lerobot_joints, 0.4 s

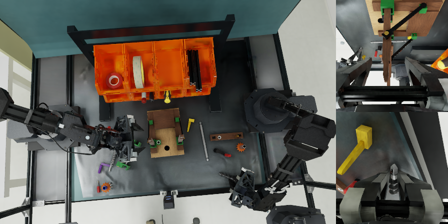R joints 66 24 20 -17 63 -78, -285 -280 15, 35 13 -93, -85 46 -26, 10. L joints -21 -9 22 16 50 150, -104 82 224, 1 -51 -86, 100 3 0, 54. Camera -198 -10 1043, 22 -1 -98, -8 -100 0
{"right_j1.pos": 65.6, "right_j2.pos": 23.8, "right_j3.pos": 19.7, "right_j4.pos": -17.1, "right_j5.pos": 63.0, "right_j6.pos": -77.9, "right_grip.pos": 17, "left_j1.pos": -21.1, "left_j2.pos": -9.4, "left_j3.pos": 22.4, "left_j4.pos": 15.6, "left_j5.pos": 49.5, "left_j6.pos": 149.7, "left_grip.pos": 96}

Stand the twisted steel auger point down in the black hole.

{"right_j1.pos": 65.4, "right_j2.pos": 21.8, "right_j3.pos": 19.1, "right_j4.pos": -16.8, "right_j5.pos": 64.7, "right_j6.pos": -78.1, "right_grip.pos": 0, "left_j1.pos": -21.1, "left_j2.pos": -9.4, "left_j3.pos": 22.4, "left_j4.pos": 15.6, "left_j5.pos": 49.5, "left_j6.pos": 149.7, "left_grip.pos": 98}
